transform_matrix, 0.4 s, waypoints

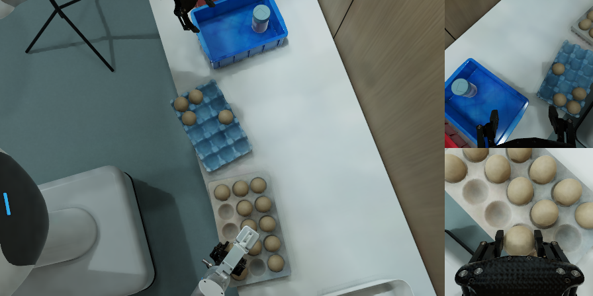R 496 -197 75, 37 32 -87, 64 -77 0, 39. L 582 363 262, 46 -45 -77, -71 -71 0, 71. Camera 470 -191 1230, 7 22 -97, 96 -29 0
right matrix: 0.671 0.641 0.372 0.496 0.558 -0.767 0.315 -0.197 0.488 -0.004 -0.873 0.075; gripper: 0.039
left matrix: 0.538 -0.708 0.457 0.582 -0.544 -0.706 -0.453 0.363 0.644 -0.005 -0.765 0.262; gripper: 0.071

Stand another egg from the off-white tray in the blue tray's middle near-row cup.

right matrix: 0.613 0.703 0.361 0.500 0.608 -0.711 0.353 -0.117 0.505 0.004 -0.863 0.158; gripper: 0.033
left matrix: 0.538 -0.708 0.458 0.582 -0.544 -0.706 -0.453 0.363 0.644 -0.005 -0.765 0.262
